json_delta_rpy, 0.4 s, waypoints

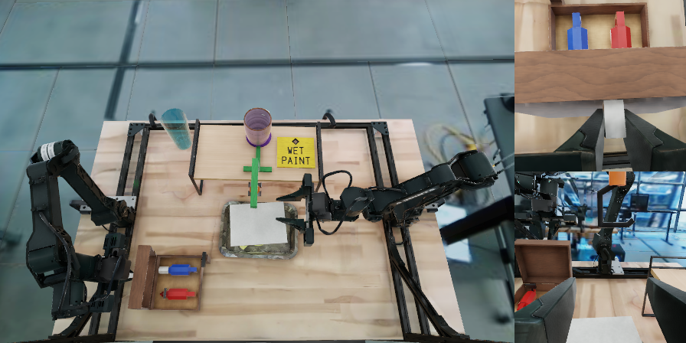R -43 -60 246, 3 100 0, 100 -3 4, 49. L -202 346 172, 0 -40 -92, -100 1 0, 12. Camera -300 -7 1038, 42 1 -91, 0 -100 -1

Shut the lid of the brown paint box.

{"right": {"rotation": {"roll": 0.0, "pitch": 0.0, "yaw": 0.1}, "grip": 0.61}, "left": {"position": {"x": -0.6, "y": -26.9, "z": 1.1}, "rotation": {"roll": 2.9, "pitch": -0.3, "yaw": -0.1}, "grip": 0.08}}
